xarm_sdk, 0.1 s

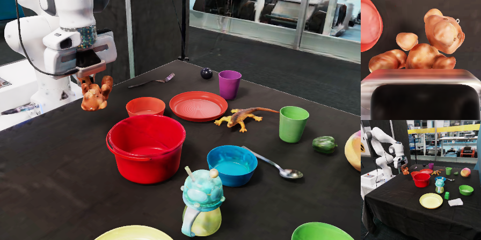R 350 -96 147, 1 -1 -100, -2 -100 1, 17. Camera 1103 -588 530, -56 66 -51, 76 65 1
arm.set_servo_cartesian([349.7, -96.0, 147.0, 179.7, -0.6, -0.9])
arm.set_gripper_position(176)

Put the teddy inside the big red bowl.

arm.set_servo_cartesian([410.6, -102.3, 166.1, 180.0, -0.2, -0.6])
arm.set_gripper_position(0)
